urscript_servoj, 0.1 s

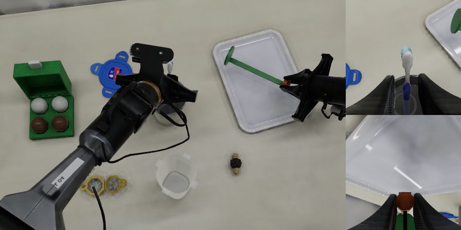R joints -21 109 -57 66 42 51, 402 -301 73, 48 47 -74, -80 59 -15, 17. L joints -39 110 -83 11 27 -25, 416 -9 160, 54 -31 -78, -39 -92 9, 24. Camera 90 17 914, 31 -4 -95, -13 -99 0
servoj([-0.3741, 1.8970, -0.9891, 1.1522, 0.7301, 0.8867]) # right
rq_move(212) # right
servoj([-0.6781, 1.9276, -1.4407, 0.1913, 0.4674, -0.4434]) # left
rq_move(193) # left

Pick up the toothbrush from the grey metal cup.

servoj([-0.3220, 1.8072, -1.0185, 1.0167, 0.7371, 0.7197]) # right
rq_move(228) # right
servoj([-0.6730, 1.9829, -1.4728, 0.1959, 0.4218, -0.4479]) # left
rq_move(196) # left
